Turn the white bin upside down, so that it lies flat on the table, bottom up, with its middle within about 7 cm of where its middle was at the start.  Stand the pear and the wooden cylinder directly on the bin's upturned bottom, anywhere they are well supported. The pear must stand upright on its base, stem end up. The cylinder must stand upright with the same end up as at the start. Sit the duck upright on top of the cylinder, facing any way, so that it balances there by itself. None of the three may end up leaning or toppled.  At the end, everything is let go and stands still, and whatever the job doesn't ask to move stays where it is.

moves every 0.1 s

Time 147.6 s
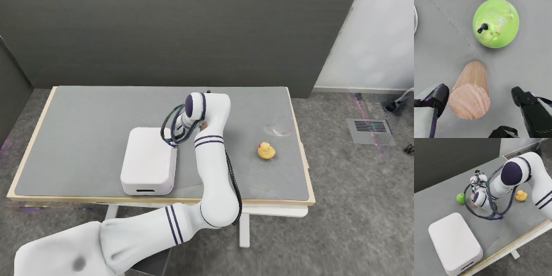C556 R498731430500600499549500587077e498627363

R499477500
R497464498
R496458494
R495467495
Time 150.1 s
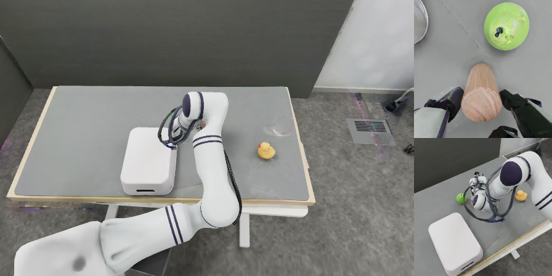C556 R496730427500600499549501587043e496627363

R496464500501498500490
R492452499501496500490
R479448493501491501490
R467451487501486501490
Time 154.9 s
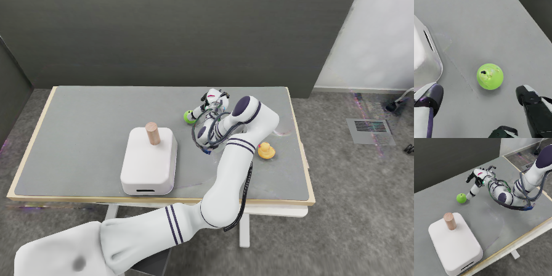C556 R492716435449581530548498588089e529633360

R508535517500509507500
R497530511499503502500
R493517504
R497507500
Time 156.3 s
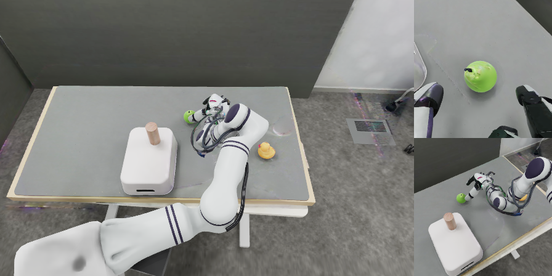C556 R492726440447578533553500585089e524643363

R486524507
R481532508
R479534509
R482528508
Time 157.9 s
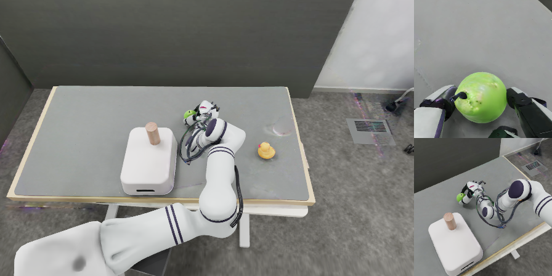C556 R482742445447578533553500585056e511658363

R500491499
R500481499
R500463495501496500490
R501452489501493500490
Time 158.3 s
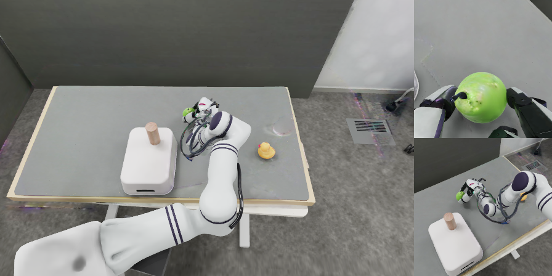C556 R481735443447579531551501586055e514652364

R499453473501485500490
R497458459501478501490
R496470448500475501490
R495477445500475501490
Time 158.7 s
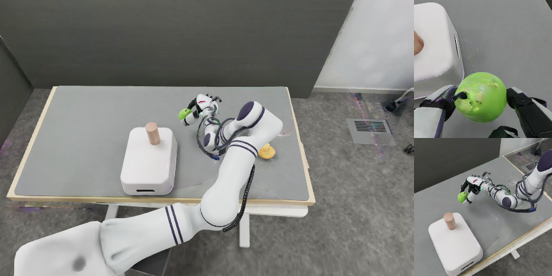C556 R479719428440578515524499597055e533636359

R492484442499476500490
R490486443499477500490
R485488444500478501490
R482490445500479501490
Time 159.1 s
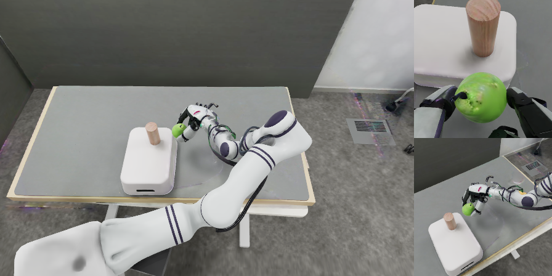C556 R474714404439579494489500599055e549633348

R475493446500480501490
R469494449500481500490
R462495454500485500490
R456495458500487501490
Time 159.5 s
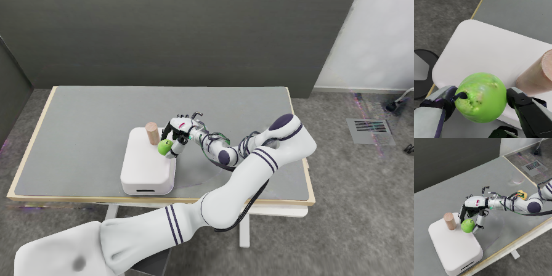C556 R460711382443579477462499592055e551633347

R458503464499490501490
R464511469499492500490
R478517480499496500490
R488520489
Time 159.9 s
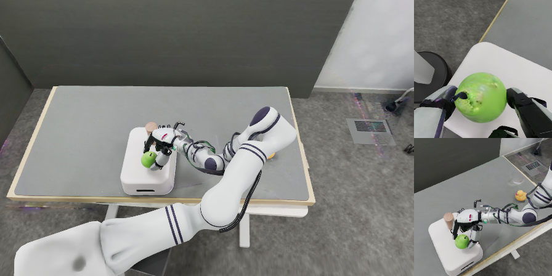C556 R448714372444578472454499589055e542637355

R497518497
R499513499
R500506500
R500502500
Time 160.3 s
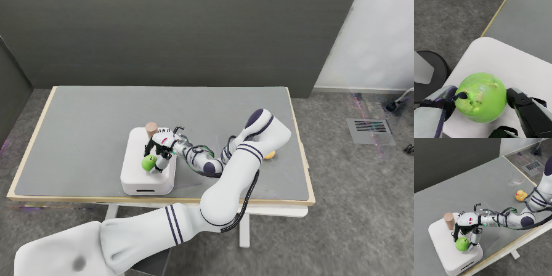C556 R447719371445578472454500589055e539641357

hold
hold
R500500500500499500527
R500500500500499500527
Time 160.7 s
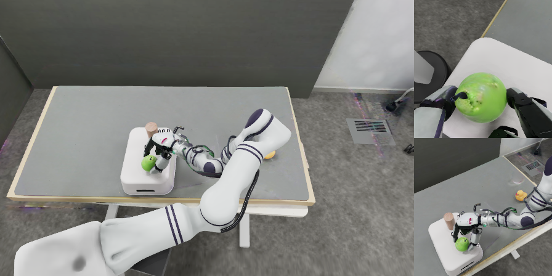C556 R447719371445578471453500588059e540640356

R508492504500500499522
R515483508500501499512
R530475514498504499508
R542472516497506499506
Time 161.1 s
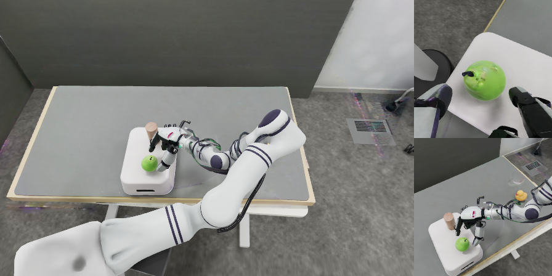C556 R456713374446579471456503590071e548635348

R545477518497509498505
R540482515497509499500
R533487511497508499500
R528490510497508500500
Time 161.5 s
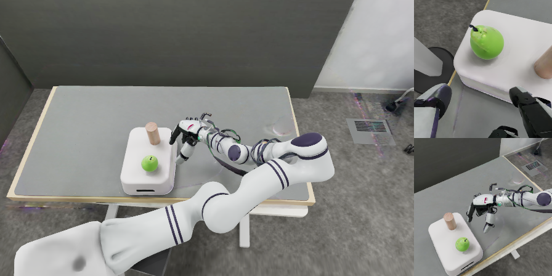C556 R473709379447580473467510594072e562632330

R531489512497510499500
R537489516498511497500
R549490520498514494500
R558494520497517491500
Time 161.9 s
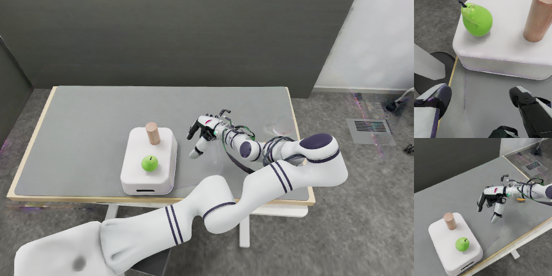C556 R490707384446581477486517597072e562621324

R563497520497520489500
R563498518497522488500
R563501516496524487500
R563505513495525487500
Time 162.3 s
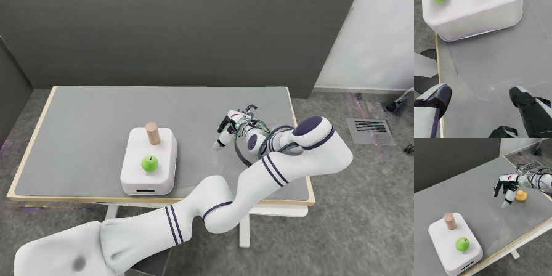C556 R512707391453588488516522596072e555607323

R562508512495526486500
R561509511495527485500
R557511510496527484500
R553513509496527484500
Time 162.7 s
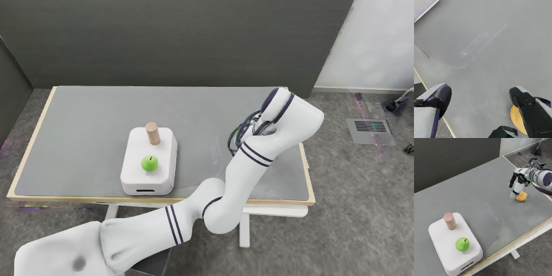C556 R539711396471596499560519577072e536600338

R545514507496525485500
R539514507497523486500
R532514507497521488500
R529515506498519489500
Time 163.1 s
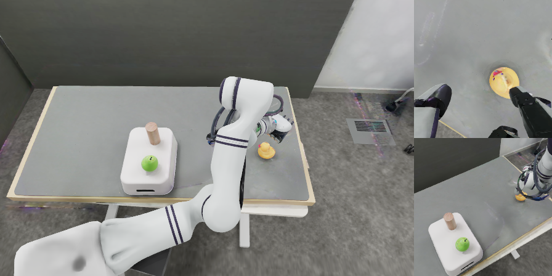C556 R554716398487599501583510554072e518605352

R521517506498516491500
R517520505498514493500
R510523506500509496500
R506525504500505497500
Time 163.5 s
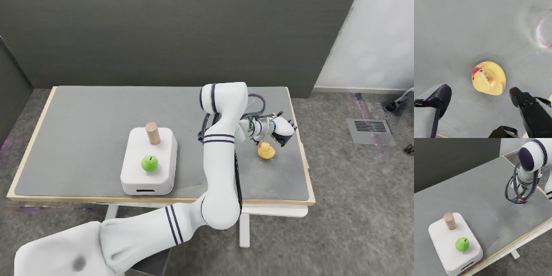C556 R562725400499600500593501536072e507618360

R503516501
R501505501
hold
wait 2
R500513502
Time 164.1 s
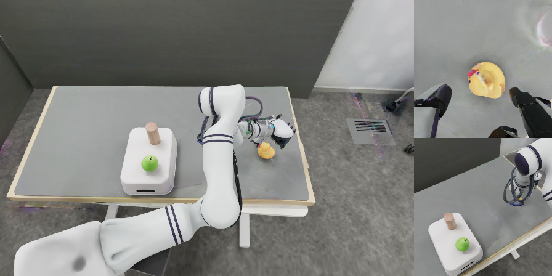C556 R562727400500600500594500535072e507622362

R500526503
R500530500
R501525499
R501513499
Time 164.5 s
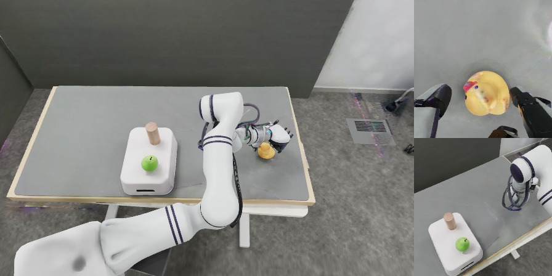C556 R562738401500600500594500535072e507631364

R501505499
hold
hold
hold
hold
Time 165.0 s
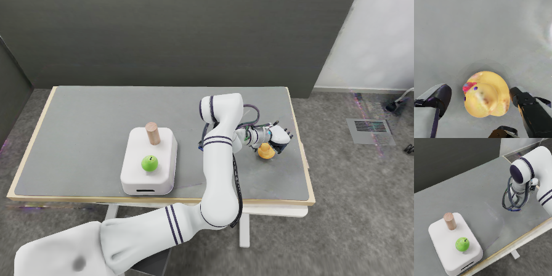C556 R562738401500600500594500535072e507632365

R500500500501500501460
R500500500500500501460
R500500498499500500460
R500499501501501500460
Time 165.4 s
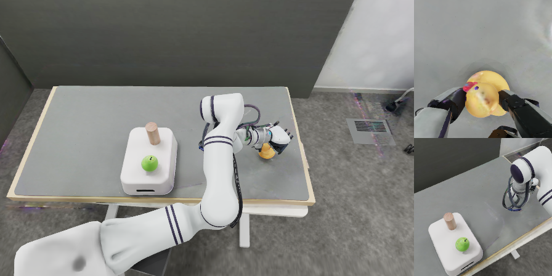C556 R563738401499600500594501535034e507632364

R500499501501500500467
R499500500500500500471
R500500499499500500471
R500500500500500500471
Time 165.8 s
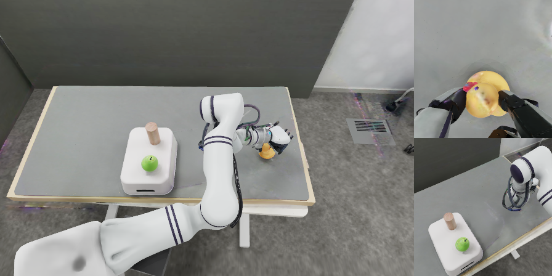C556 R562738401499600500594501535033e507631364

R499489501
R498479500
R489462501500497500490
R480451501501494500490
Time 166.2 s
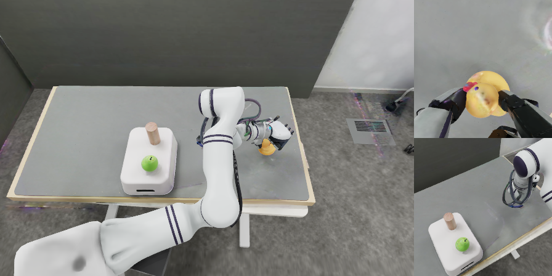C556 R560728401499600500593501537033e506622361

R465450502501489500490
R454454501500486500490
R445461501500484500490
R442465501501484500490
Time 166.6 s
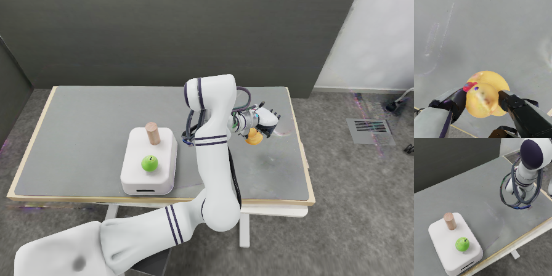C556 R541711401499600500584501554033e498605352

R440470500500484500490
R441471500501485499490
R439473501501486500490
R439474501500486500490
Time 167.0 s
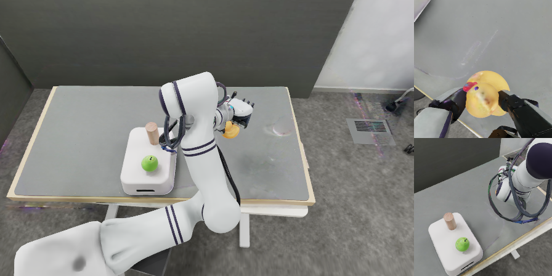C556 R516700401500600500571501571033e487595339

R438475501501487500490
R437476502502487500490
R436477502501486500490
R436478502501486501490
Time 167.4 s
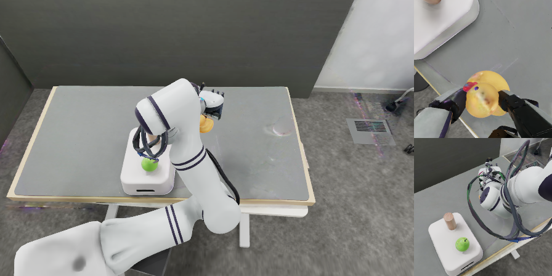C556 R491691400501600499555500583033e480591327

R435479503502486502490
R436480502501486501490
R435482501501485501490
R434483502501484502490
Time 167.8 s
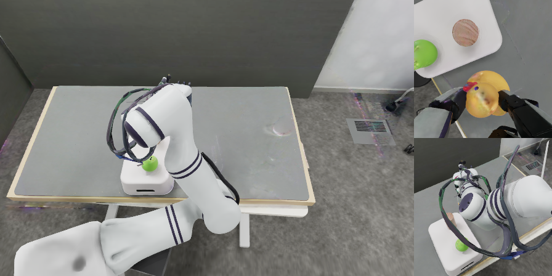C556 R465684401500600500536500593033e477590322

R440491501501484501490
R445498501501485501490
R464512499500489499490e492509511
R479521499500493500490e492511514
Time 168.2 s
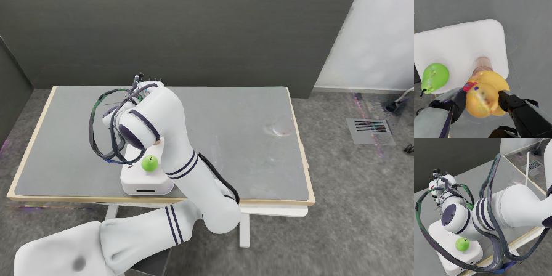C556 R447683401499600501519499598033e474592322

R495516499
R501507499
hold
hold
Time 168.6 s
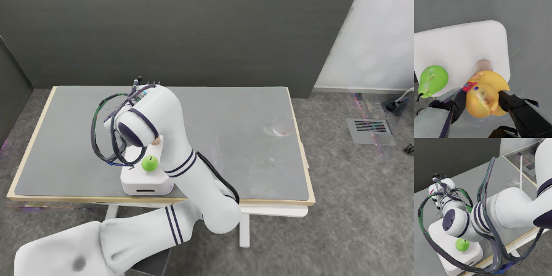C556 R445687401499600501517499599033e472594324

hold
R499504498
R498507497
R499509497
R500509498e501504509
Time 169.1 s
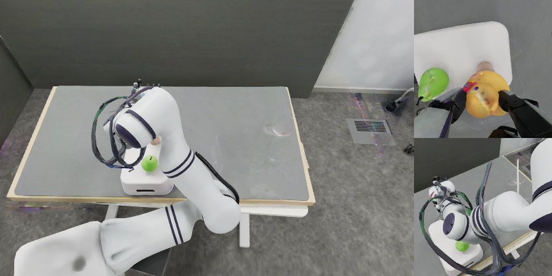C556 R445690400499600501517499599033e471595325

R501505499e503502509
R501502500
hold
hold
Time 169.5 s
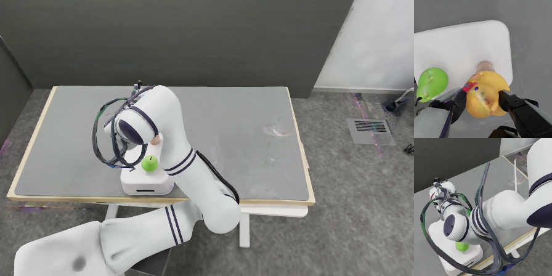C556 R445691400499600501517499599033e472595327

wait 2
R500500500499500500540
R500500500500500500540
R499500500500501501536
R501500499500500499525
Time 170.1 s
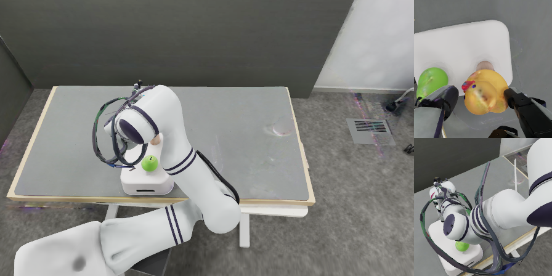C556 R445691400499600501517499599059e473595327

R500491499500500500516e510495503
R499481499500500500510e515491501
R500465502500501501507
R500455502500501502505
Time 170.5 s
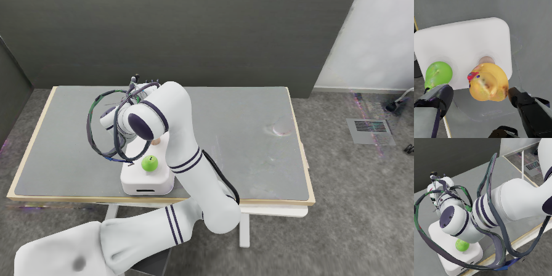C556 R445682399502600500516500599068e478592326

R499457503501502503500
R499465502501502503500
R499481501
R499493501
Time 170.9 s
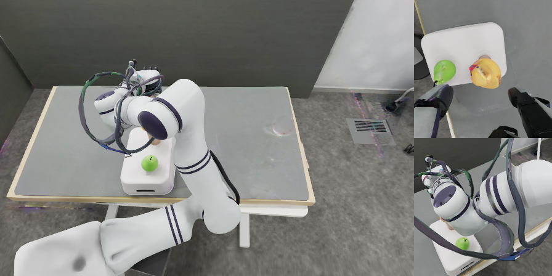C556 R445671400499600501517500599068e483588324

hold
hold
hold
hold
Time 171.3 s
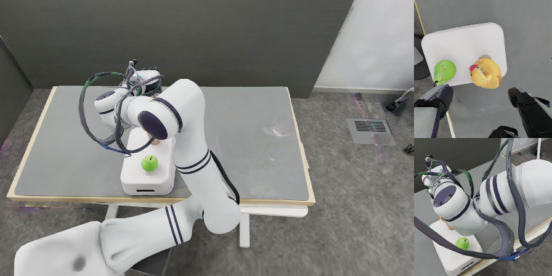C556 R445671400499600500517500599068e483588324

hold
hold
hold
hold
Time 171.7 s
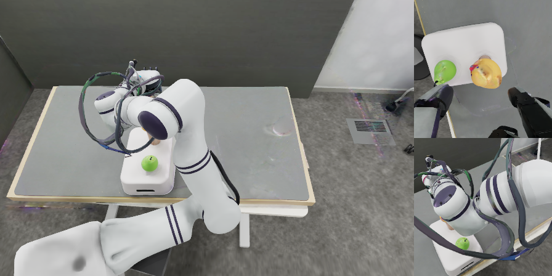C556 R445671400499600500517500599068e483588324

hold
hold
hold
hold
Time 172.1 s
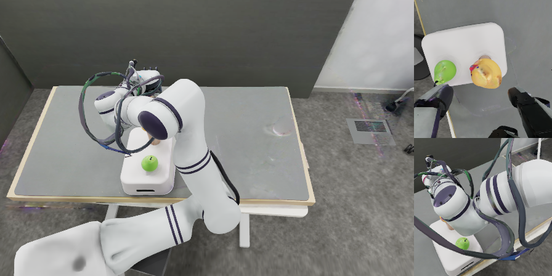C556 R445671400499600500517500599068e483588324

done
